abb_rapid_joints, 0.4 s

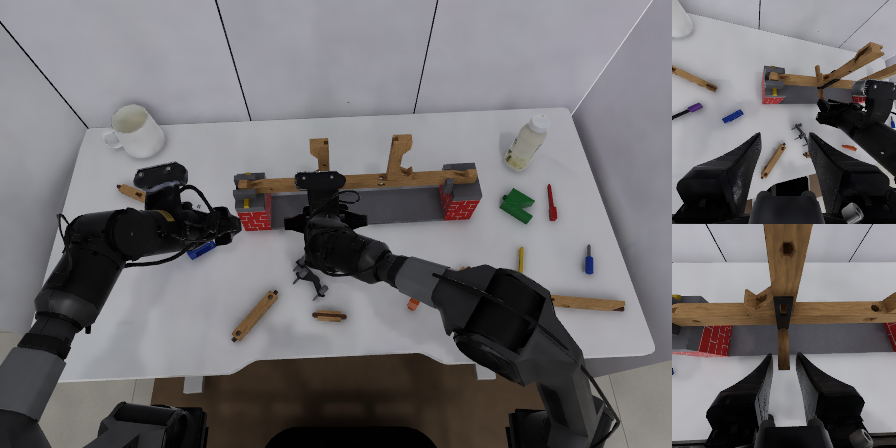R joints 58 126 -93 -46 46 81, 376 59 110, 63 4 -77, 6 -100 0, 28. L joints -7 68 -53 -17 49 -2, 289 226 225, 46 -27 -85, -1 -95 30, 59. Camera -5 23 834, 44 2 -90, 1 -100 -2
T_ROB_R: MoveAbsJ [58.3,125.6,-93.2,-45.8,46.4,80.6], vmax, fine, tool0;
T_ROB_R: g_MoveTo 28.1;
T_ROB_L: MoveAbsJ [-7.3,67.9,-52.6,-16.8,48.5,-2.2], vmax, fine, tool0;
T_ROB_L: g_MoveTo 59.1;

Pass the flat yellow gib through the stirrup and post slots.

T_ROB_R: MoveAbsJ [57.5,115.3,-85.9,-40.3,51.6,75.4], vmax, fine, tool0;
T_ROB_R: g_MoveTo 36.0;
T_ROB_L: MoveAbsJ [-9.8,56.1,-47.8,-4.6,49.7,-1.9], vmax, fine, tool0;
T_ROB_L: g_MoveTo 60.2;
